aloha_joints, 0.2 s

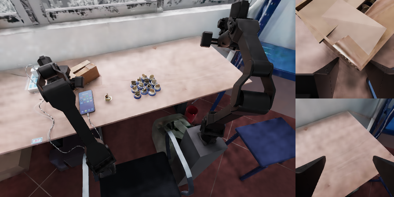R joints -27 70 74 -45 -1 1, 315 -386 270, 68 -32 -66, -44 -90 -2, 86. L joints 21 124 91 -31 19 32, 495 363 38, 51 -14 -85, -26 -97 1, 41. Camera -214 121 658, 61 -18 -77, -29 -96 0
[0.365, 2.159, 1.590, -0.534, 0.324, 0.551, 0.48, -0.467, 1.227, 1.287, -0.782, -0.021, 0.009, 1.00]

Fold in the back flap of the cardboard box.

[0.365, 2.160, 1.592, -0.534, 0.324, 0.551, 0.47, -0.467, 1.227, 1.287, -0.782, -0.021, 0.009, 1.00]
